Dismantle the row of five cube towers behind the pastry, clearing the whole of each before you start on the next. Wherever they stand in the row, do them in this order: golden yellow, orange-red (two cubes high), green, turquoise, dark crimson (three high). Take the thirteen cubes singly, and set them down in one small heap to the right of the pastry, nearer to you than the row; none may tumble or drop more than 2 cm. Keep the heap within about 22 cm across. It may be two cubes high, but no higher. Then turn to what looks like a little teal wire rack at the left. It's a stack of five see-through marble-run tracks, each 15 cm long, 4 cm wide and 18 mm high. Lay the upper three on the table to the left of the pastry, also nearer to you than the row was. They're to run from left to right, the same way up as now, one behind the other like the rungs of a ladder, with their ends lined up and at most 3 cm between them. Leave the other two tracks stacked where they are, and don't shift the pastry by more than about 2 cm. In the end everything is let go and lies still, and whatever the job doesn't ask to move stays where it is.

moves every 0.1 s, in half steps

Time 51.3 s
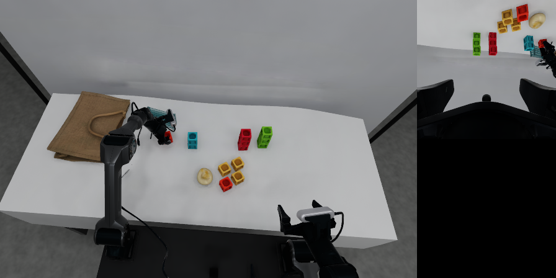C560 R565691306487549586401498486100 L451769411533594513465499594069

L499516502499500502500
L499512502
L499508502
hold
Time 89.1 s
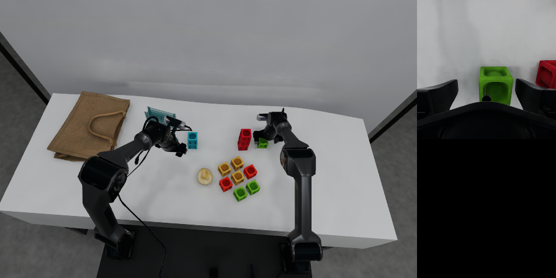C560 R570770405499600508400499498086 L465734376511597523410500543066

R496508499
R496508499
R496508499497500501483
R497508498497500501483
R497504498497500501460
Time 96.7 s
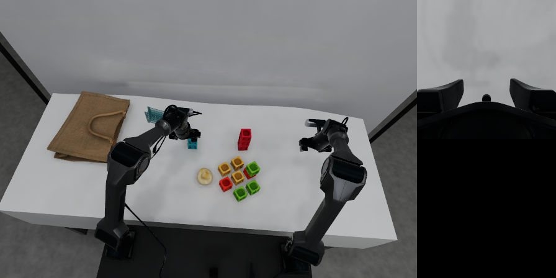C560 R611742381501599517400499507069 L476742393505598521401503512066

R553500511502510501500 L518512531494476501500
R551500510502508501500 L518514531496480502500
R553500511503508499500 L521514533497480501500
R541498507501506498500 L513510520497486501500
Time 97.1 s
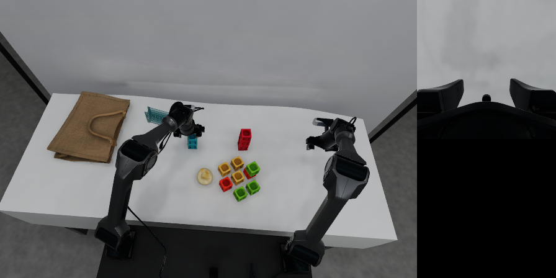C560 R618743382501598517401499511069 L479745399503598519400503501066

R533500505 L509510515499494502500
R530502505 L509510515
R531502504 L509510515
R529502503 L508508513
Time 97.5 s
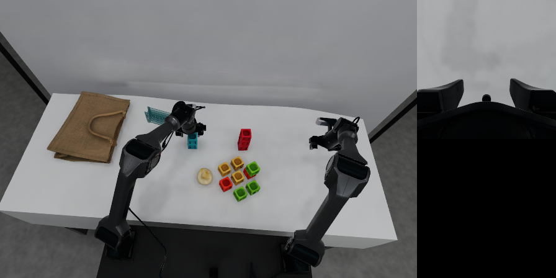C560 R622745383501599517401499512069 L480748401503598519400503499066

R527500503 L508506510
R524500504 L508504510
R525500502 L506506509
R523500501 L506506509
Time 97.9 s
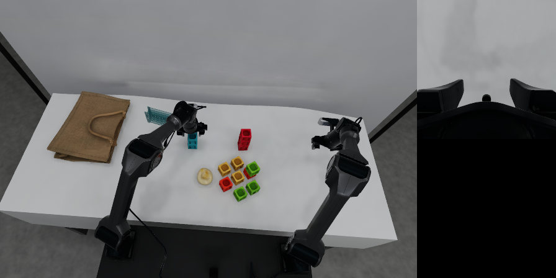C560 R625746384501599517401499511069 L481749403503598519400503499066

R519496500 L504502505
R512494500
R507494500 L500496500
R507494500 L500494500
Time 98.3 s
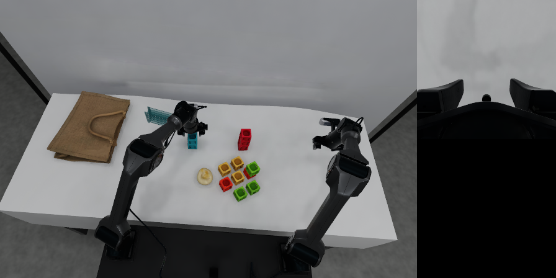C560 R626746384501599517401500511069 L482750404503598518400503499066

R507494500
R507494500
R506496499
R503498499
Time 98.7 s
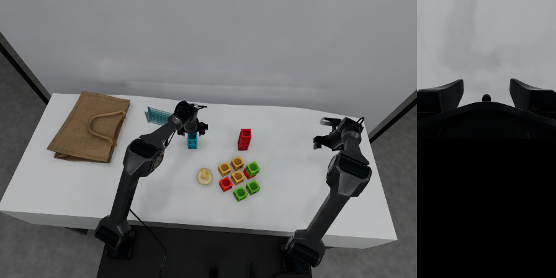C560 R627745384502599517401499512069 L482750404502598519400502499066

hold
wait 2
L500516500497500501500
L502530501496500502500
L500538500
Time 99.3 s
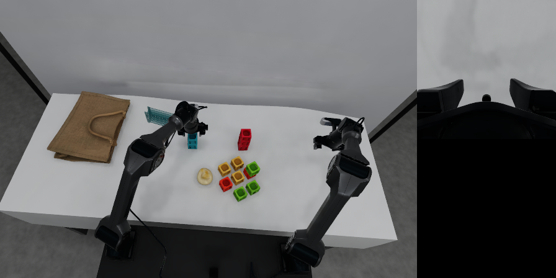C560 R627745384501599517401499512069 L482752404502598518400502499066

L499530497
L500524500497498501500
L502520501497500501500
L501522503
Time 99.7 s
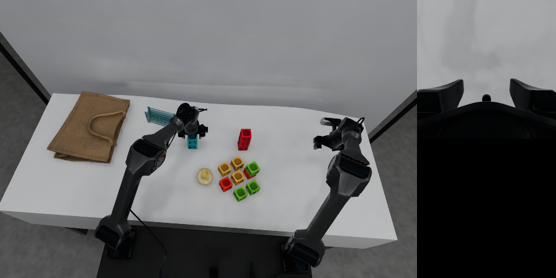C560 R627745384501599517401499512069 L482756404500599516400501498066

L502522501
L500522500497500501500
L501520503
L501514503
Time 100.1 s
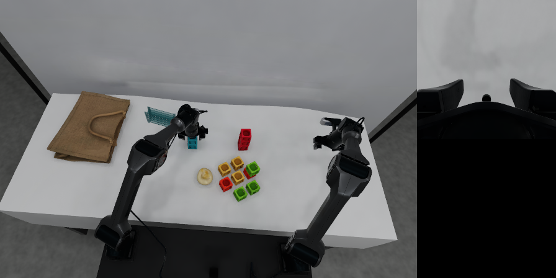C560 R627745384501599517401499512069 L482759403500599514400500499066

L501508503
L501504503
L501504503
L501504503
L501504503
L502504504
L501504503500500500461
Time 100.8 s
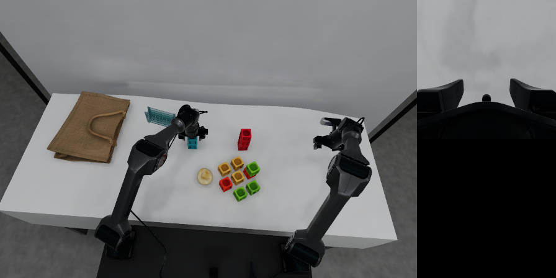C560 R627745384501599517401499512069 L482760403500599514400500499059

L501502503500500500461
L501498503500500500476
L500498500500500500485
L500498500500500500485
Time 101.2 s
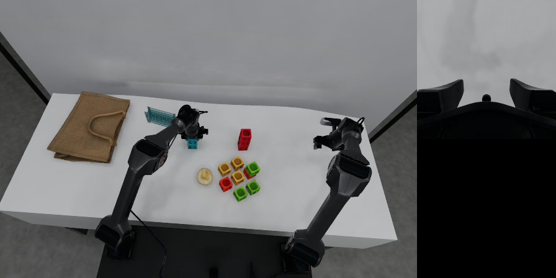C560 R627745384501599517401499512069 L482760404500599514400500499044

L500498500500500500485
L499476497
L499452497
L513430484500510500490
L525416473500520500490
L543428459500534500490
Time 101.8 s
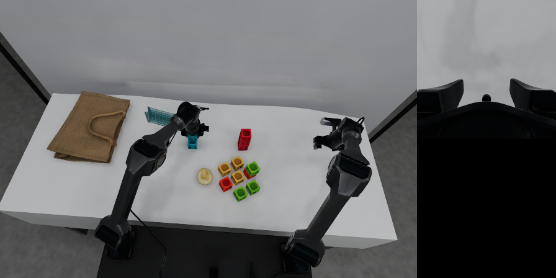C560 R627745384501599517401499512069 L483751402500599515400500504044

L556446448499542502490
L560466441497546501490
L558480437497546501490
L552488439496548502490
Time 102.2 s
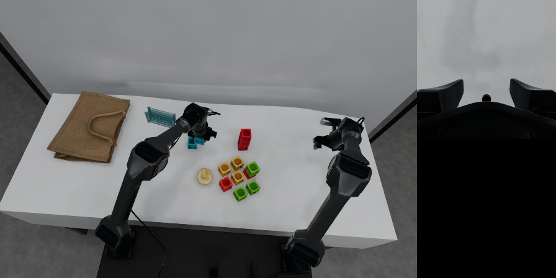C560 R627745384501599517401499512069 L492745394503599514404499528044

L553492444499548502490
L554492447500548500490
L554494450501548498490
L554496450501548498490
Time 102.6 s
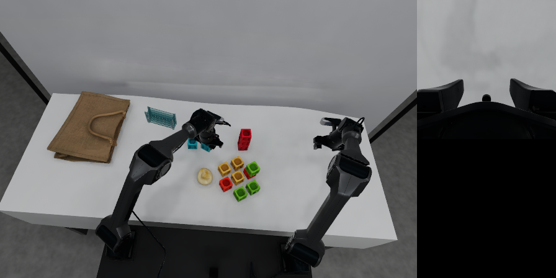C560 R627745384501599517401499512069 L500745386506599512415498553044

L554496450501548498490
L556500448499548497490
L558502447499548497490
L561510444499548497490
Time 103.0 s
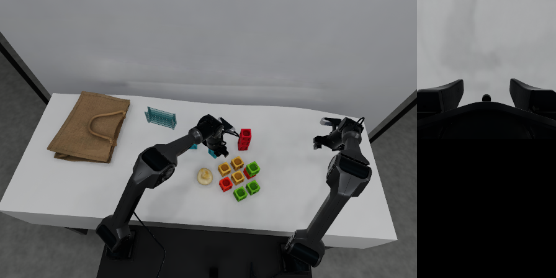C560 R627745384501599517401499512069 L509745379509599510432499573044

L562518442501546498490
L543518459500532500490
L533532464497524501490
L527538470497518501490
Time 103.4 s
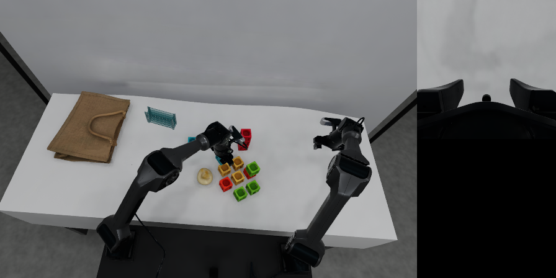C560 R627745384501599517401499512069 L515748373511599508447499585044

L526538474498518499490
L521528478498514499490
L514528483498508499490
L508528488
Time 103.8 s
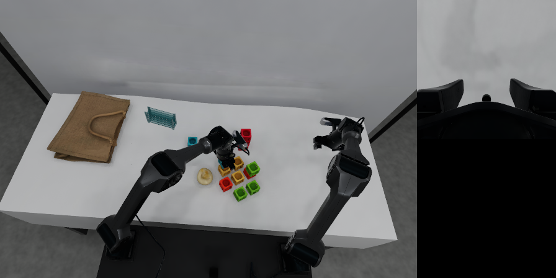C560 R627745384501599517401499512069 L518753371512599508452499588044

L504530491
L504528491
L504526491
L504524491
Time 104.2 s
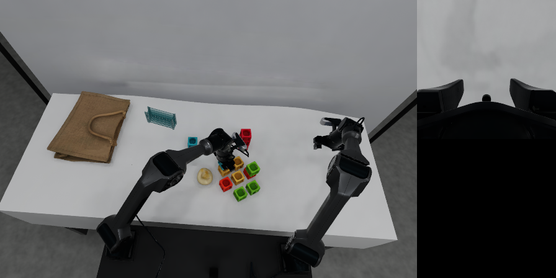C560 R627745384501599517401499512069 L518756371512599508452499588044

L504524491
L504520491
L504514491
L504510491
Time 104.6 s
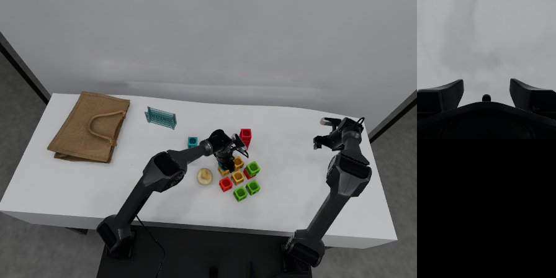C560 R627745384501599517401499512069 L518758371512599508452499588044

L504508491
L504506491
L504506491
L502506489
L502504494498500499514
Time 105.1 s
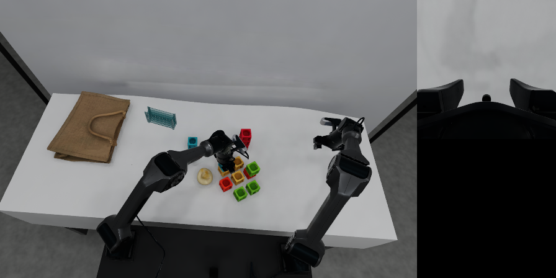C560 R627745384501599517401499512069 L519759369512599507452500588045

L499504497500500500509
L500500500500500500505
hold
hold
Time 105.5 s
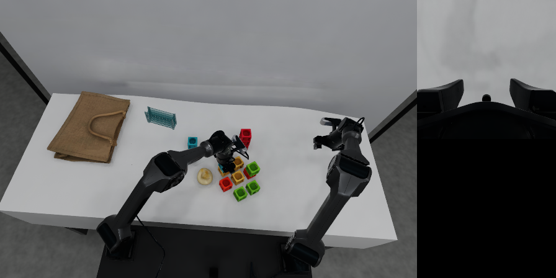C560 R627745384501599517401499512069 L519760369512599507452500588053

hold
L498474499
L497450501
L486424510501506498505
L477404521504512498505
L460420539506520494511
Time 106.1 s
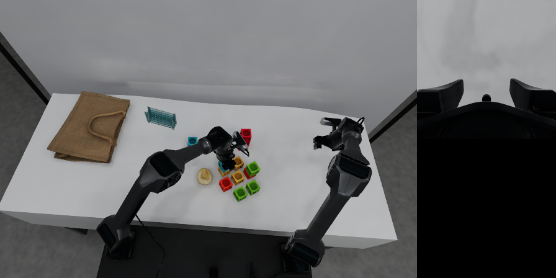C560 R627745384501599517401499512069 L518750370514599507457499590059

L443442554506522494508
L433474562506526494508
L429496561506528494505
L435508560507530493500
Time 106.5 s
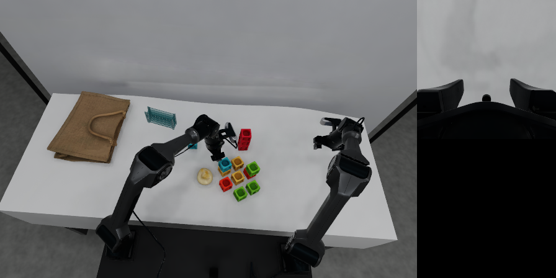C560 R627745384501599517401499512069 L507747379517598507471498596069

L439512560508532491500
L442516560507532490500
L442520560507532490500
L440528559505528492500
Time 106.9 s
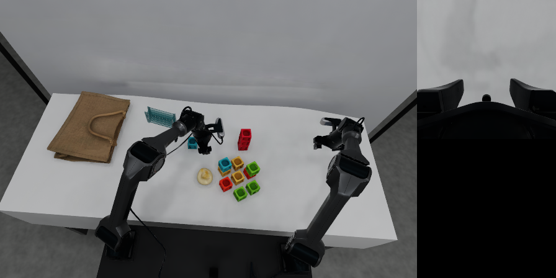C560 R627745384501599517401499512069 L497750389524597506488497599069

L440532559504526493500
L461520541503518495500
L466514537503514495500
L468514534502510494500
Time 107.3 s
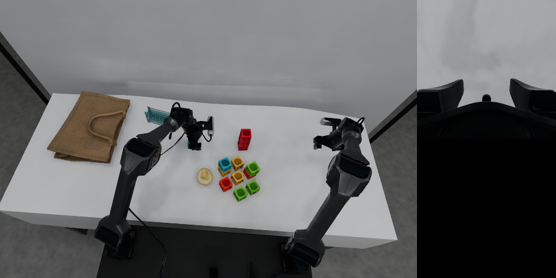C560 R627745384501599517401499512069 L490754396528596505499495600069

L468516534501510496500
L475512524499506497500
L476510518
L480510516
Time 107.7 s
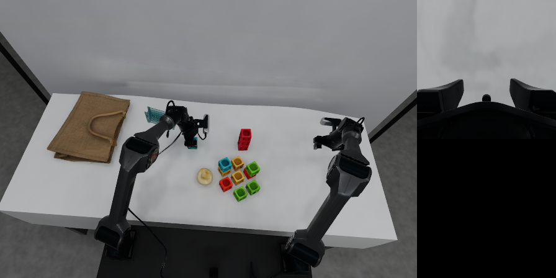C560 R627745384501599517401499512069 L486757400529595505502494600069

L484510513
L483510511
L483510511
L483508511
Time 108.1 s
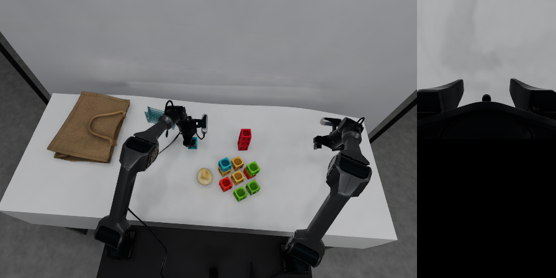C560 R627745384501599517401499512069 L484759402530595506503493600069

L483508511
L485508509
L490504505
L492500502
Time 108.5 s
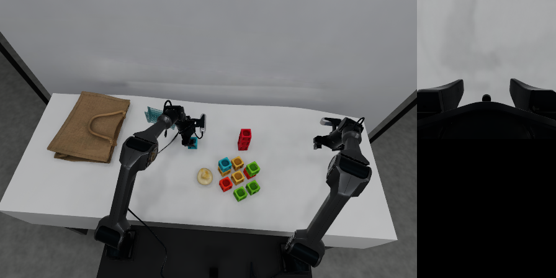C560 R627745384501599517401499512069 L483761404529595506503493600069

L496498499
L496496499
L497496498
L497498498
L496498499
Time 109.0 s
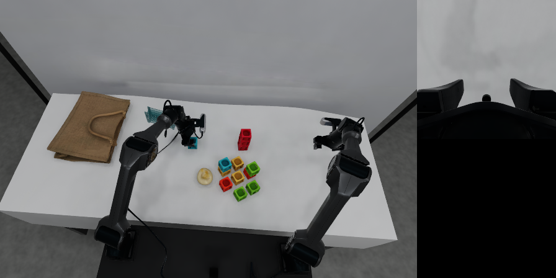C560 R627745384501599517401499512069 L483760403530595505503494600069

hold
hold
hold
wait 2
L500518500499502502500
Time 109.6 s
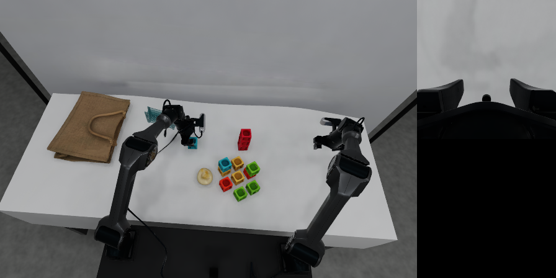C560 R627745384501599517401499512069 L482760404530595504502495600069

L500530500496502502500
L501538498
L499526497
L500520500497500501500
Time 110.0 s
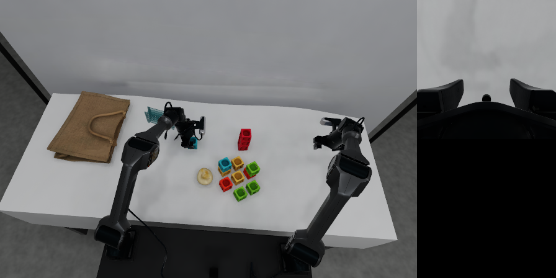C560 R627745384501599517401499512069 L482766403529596502503497600069

L501516503
L501518503499500502500
L499518502
L501518503499500502500
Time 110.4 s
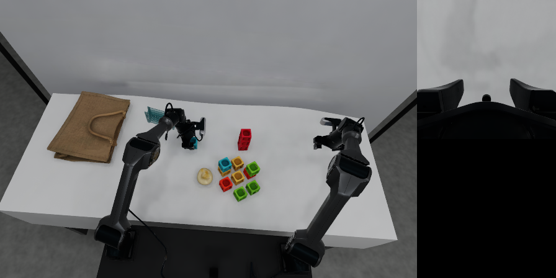C560 R627745384501599517401499512069 L482768403529596501503498600069

L499518502
L499514502
L499508502
hold
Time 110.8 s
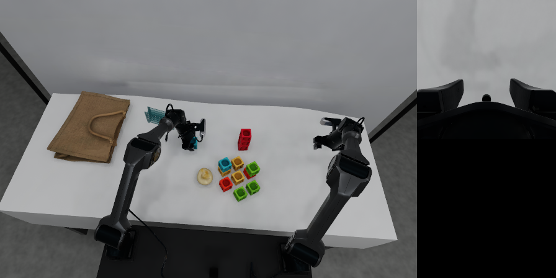C560 R627745384501599517401499512069 L482771403528596500503499600069

hold
hold
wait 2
L499500502499500502460
L499500502499500502460
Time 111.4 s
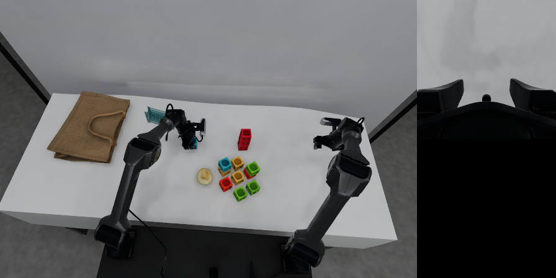C560 R627745384501599517401499512069 L482770404529596500503499600049

L498500499499500502474
L498502496499500502485
L498502496499500502485
L497502498499500502485
hold
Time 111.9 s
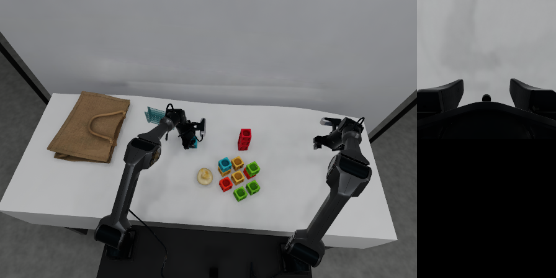C560 R627745384501599517401499512069 L482770404528596500503499600044

hold
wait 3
L501476496
L503452495
L524430485498494499490
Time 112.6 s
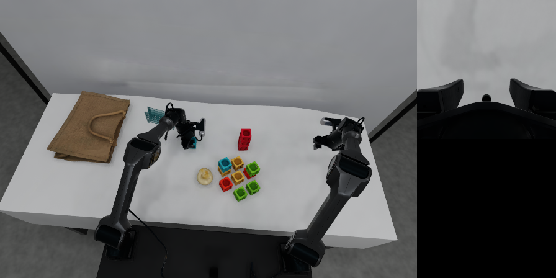C560 R627745384501599517401499512069 L481768403526596499503500600044

L546414480502490497490
L568418473502486497490
L576430468502486497490
L576442464502482497490
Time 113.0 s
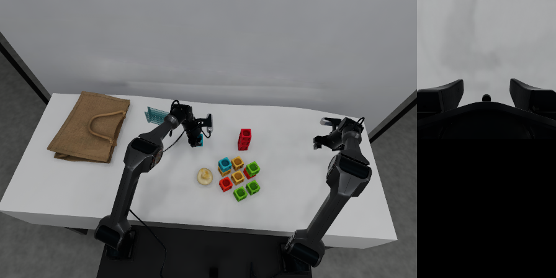C560 R627745384501599517401499512069 L491756398527596501496500600044

L573448464502482497490
L574452467502480497490
L575452470503478495490
L576452468503476495490
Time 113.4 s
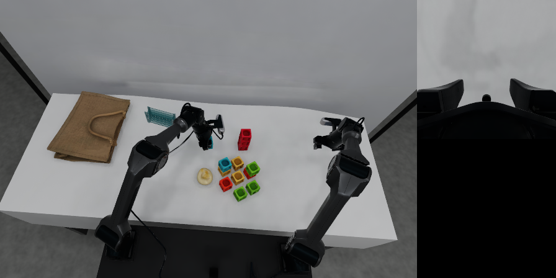C560 R627745384501599517401499512069 L501751392526597503485501599044

L577450469503476495490
L578452468503476495490
L580452469503476495490
L582454470504478493490
